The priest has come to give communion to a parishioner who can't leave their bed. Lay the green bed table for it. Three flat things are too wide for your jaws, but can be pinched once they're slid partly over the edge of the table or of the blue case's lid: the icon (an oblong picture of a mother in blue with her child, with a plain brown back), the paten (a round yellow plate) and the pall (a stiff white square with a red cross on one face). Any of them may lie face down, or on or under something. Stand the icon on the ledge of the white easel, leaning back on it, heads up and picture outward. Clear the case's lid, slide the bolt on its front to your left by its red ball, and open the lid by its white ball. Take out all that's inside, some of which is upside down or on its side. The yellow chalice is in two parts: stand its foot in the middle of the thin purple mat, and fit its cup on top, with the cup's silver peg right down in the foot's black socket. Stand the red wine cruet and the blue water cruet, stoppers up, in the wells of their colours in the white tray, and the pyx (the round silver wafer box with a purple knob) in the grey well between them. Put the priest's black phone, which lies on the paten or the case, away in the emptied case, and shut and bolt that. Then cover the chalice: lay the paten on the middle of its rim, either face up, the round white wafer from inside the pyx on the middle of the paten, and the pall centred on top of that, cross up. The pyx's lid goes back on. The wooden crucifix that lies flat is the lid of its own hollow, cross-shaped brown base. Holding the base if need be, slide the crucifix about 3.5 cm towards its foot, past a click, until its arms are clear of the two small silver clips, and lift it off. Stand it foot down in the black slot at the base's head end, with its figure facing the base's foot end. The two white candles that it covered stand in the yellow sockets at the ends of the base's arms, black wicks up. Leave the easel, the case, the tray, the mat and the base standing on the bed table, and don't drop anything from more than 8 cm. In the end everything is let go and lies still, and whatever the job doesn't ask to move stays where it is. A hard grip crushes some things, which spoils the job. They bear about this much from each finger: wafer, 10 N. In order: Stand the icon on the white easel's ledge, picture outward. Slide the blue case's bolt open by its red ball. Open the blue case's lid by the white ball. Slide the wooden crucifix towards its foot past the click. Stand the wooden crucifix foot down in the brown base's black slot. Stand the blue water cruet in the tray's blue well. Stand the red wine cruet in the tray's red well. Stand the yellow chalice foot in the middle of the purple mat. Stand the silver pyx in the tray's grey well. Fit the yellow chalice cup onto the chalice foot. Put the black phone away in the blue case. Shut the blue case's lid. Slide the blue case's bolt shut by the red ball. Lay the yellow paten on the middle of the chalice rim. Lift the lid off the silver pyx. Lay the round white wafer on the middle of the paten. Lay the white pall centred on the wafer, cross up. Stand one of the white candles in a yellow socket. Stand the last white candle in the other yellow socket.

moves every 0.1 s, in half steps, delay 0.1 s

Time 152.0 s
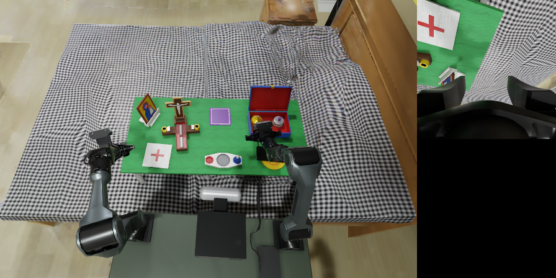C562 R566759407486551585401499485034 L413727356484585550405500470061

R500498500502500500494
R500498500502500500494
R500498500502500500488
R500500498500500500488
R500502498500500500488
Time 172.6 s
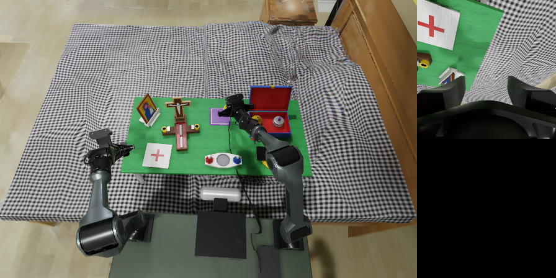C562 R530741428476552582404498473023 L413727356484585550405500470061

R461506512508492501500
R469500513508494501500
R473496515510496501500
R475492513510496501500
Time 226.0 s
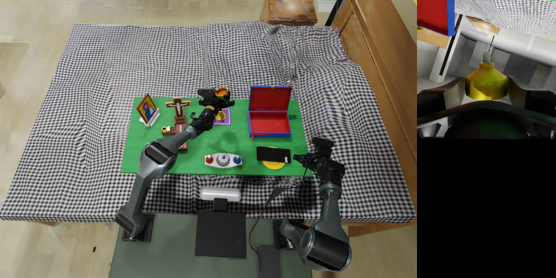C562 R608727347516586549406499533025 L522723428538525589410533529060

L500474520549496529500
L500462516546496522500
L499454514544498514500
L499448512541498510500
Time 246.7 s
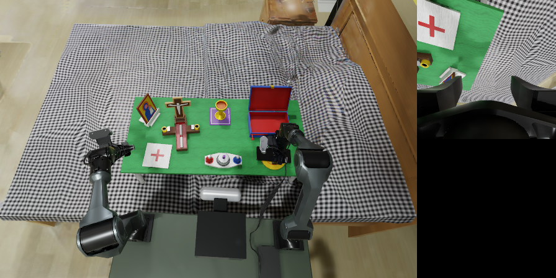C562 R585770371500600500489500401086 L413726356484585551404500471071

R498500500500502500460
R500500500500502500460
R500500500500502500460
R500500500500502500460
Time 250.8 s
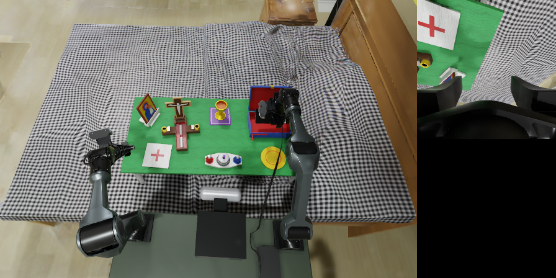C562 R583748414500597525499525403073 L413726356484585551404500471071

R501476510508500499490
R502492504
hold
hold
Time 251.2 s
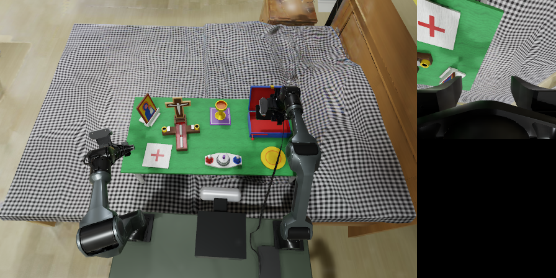C562 R583744416500596529499529404073 L413726356484585551404500471071

hold
R502526498498500500490
R502548496496500500490
R501570492494500501490
R501582490492502501490
R501578492492502501490
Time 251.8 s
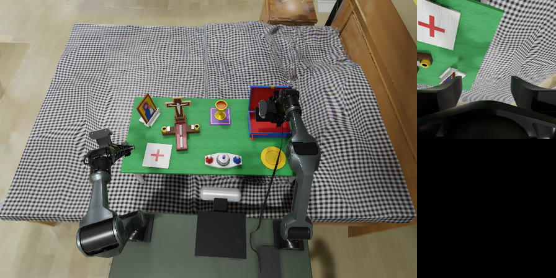C562 R583749415500596529499529404073 L413726356484585551404500471071

R499570494494500501490
R500546496
R500538496
R500536496
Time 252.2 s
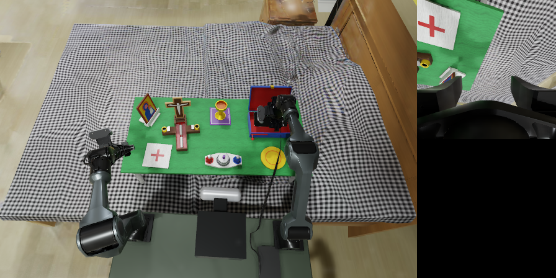C562 R583758415500596527499527404073 L413726356484585551404500471071

R500538496
R497534494
R499532492
R497528492
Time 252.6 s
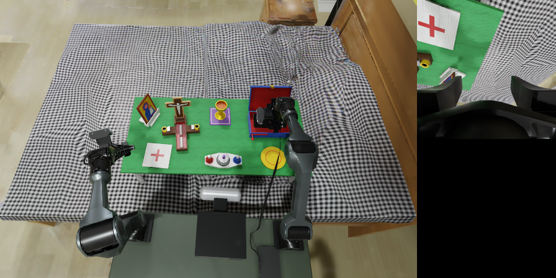C562 R583762415500596527499527404073 L413726356484585551404500471071

R497530494
R497532494
R497532492
R497528492
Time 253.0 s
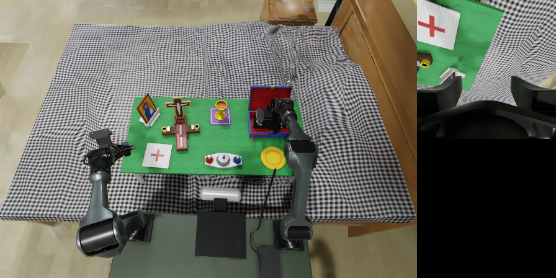C562 R583765415501596527499527404073 L413726356484585551404500471071

R497522492
R497516492
R497512492
R497512492
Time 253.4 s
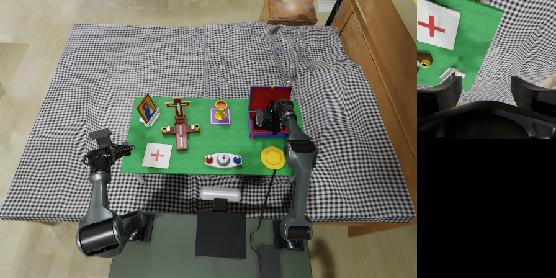C562 R584766415501596527499527404073 L413726356484585551404500471071

R497512492
R497510492
R497508494
R498504498
hold
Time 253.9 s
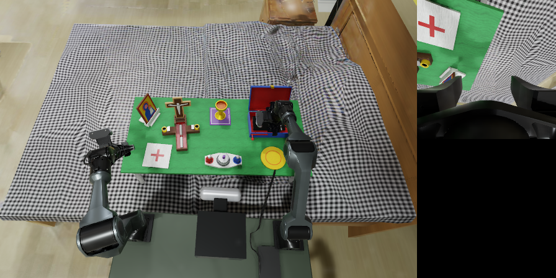C562 R583767414500597526499526403073 L413726356484585551404500471071

hold
R498502500500500500514
R498500500500500500506
hold
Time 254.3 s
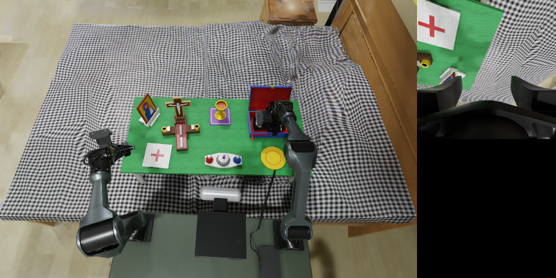C562 R583767414500596526499526404078 L413726356484585551404500471071

R500504496
R500504496
R500504496
R500504496
R500504496
R500504496
R502480496
R501458494
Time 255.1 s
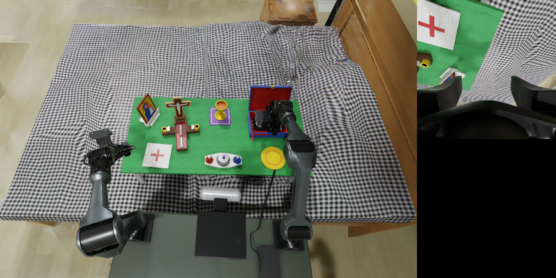C562 R583767415500596527499527404079 L413726356484585551404500471071

R501434494
R502418498
R502436502
R502464502
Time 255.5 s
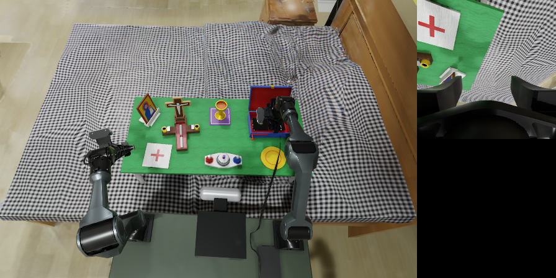C562 R583759414500597526500526403079 L413726356484585551404500471071

R502484500
R504492500
R504492500
R504492502
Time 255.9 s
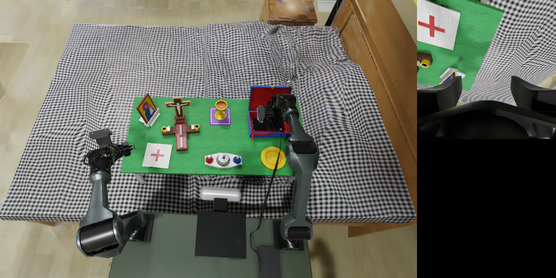C562 R583757414500597526500526403079 L413726356484585551404500471071

R502492502
R502494502
R502494502
R502496502
hold
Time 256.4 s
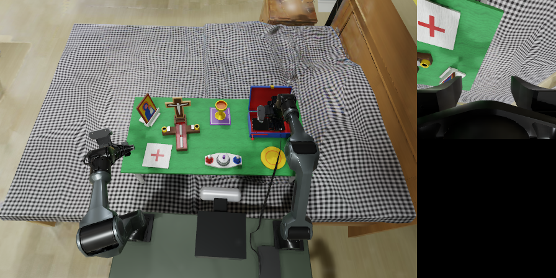C562 R583756414500597526500526403079 L413726356484585551404500471071

hold
hold
hold
R504474502504506502460
R504450504511510505460
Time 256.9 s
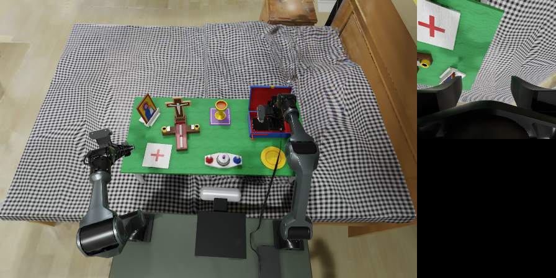C562 R583756414500597526499526403072 L413726356484585551404500471071

R507416509519520510470
R511396513525526514490
R512394517530530517500
R514398523532532519500
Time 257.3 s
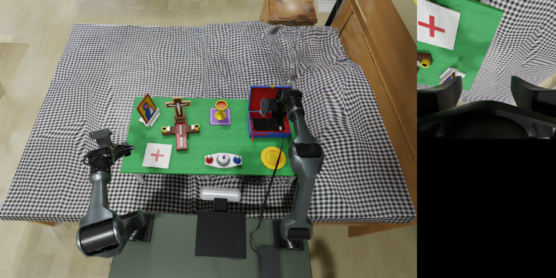C562 R584741415500593536489535407035 L413726356484585551404500471071

R515408529532534521500
R515416535532534523500
R518422538531534525500
R518422542533534527500
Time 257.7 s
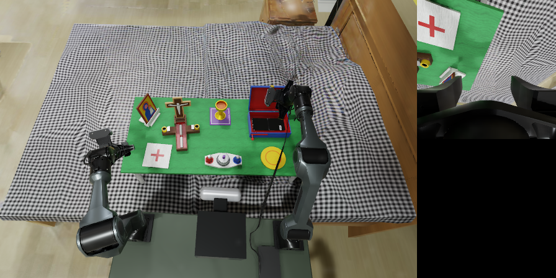C562 R586726418499587549470547417035 L413726356484585551404500471071

R521422546535534527500
R521420550537534529500
R523422552535532531500
R523424554535532531500
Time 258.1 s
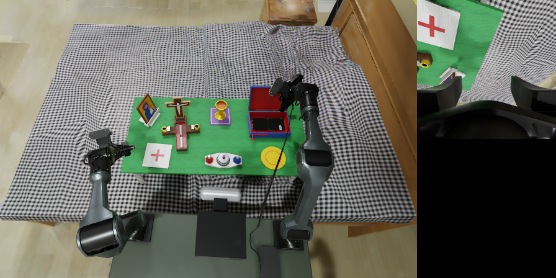C562 R589716423498580560450551430035 L413726356484585551404500471071

R525428554535532533500
R526436556535534533500
R526444558534532535500
R526450560534532537500
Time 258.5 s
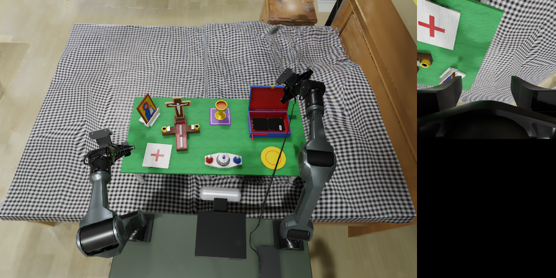C562 R593707429498571570432550447035 L413726356484585551404500471071

R528460560532532537500
R530464559530532539500
R530472557530532539500
R530478557528532541500
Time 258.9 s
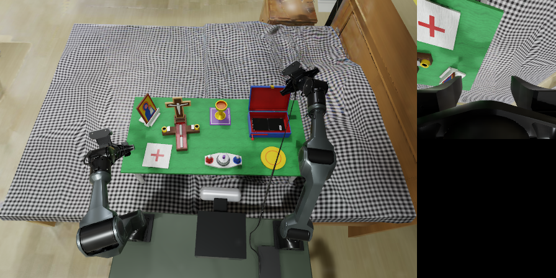C562 R597704435498564576416540464035 L413726356484585551404500471071

R530488555526532542500
R530498555524532542500
R529516551520532542500
R527526548518530540500
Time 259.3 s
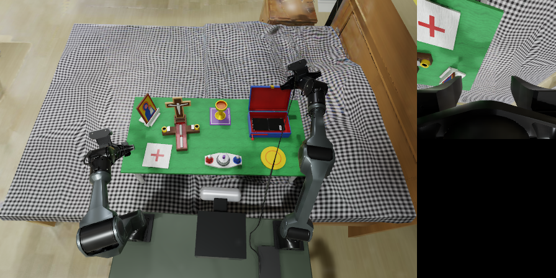C562 R600708441499561579405523480035 L413726356484585551404500471071

R522514538517522530500
R519510530516518523500
R514506525514516517500
R514506523513514513500
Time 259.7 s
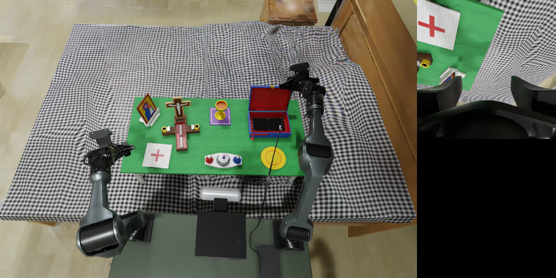C562 R602716444498561579401509491035 L413726356484585551404500471071

R514506521511512511500
R512502521511510509500
R512498519513510509500
R512494519513510509500
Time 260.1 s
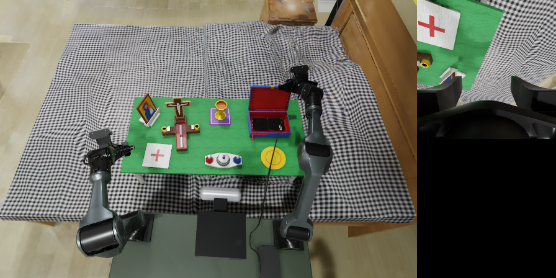C562 R602721444498562578400504494035 L413726356484585551404500471071

R514490519515510507500
R514490519513510507500
R514490519513510507500
R514486519515508505500
